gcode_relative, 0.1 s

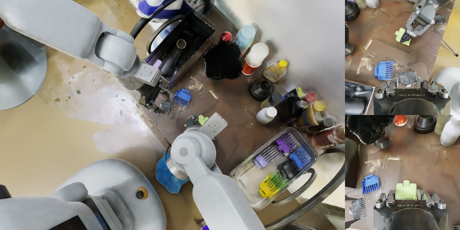R 468 62 45, 35 19 -92, 18 -97 -13, 48. L 404 173 51, 18 -41 -89, -88 -47 3, 43. Camera 306 -6 962, 11 15 -98, 82 -57 0

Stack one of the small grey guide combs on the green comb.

T1 G91 G1 X0.2 Y-0.4 Z0.0 A-3.9 B-1.4 C9.7 S36.4
T2 G91 G1 X0.0 Y0.0 Z0.0 A0.0 B0.0 C0.0 S30.7
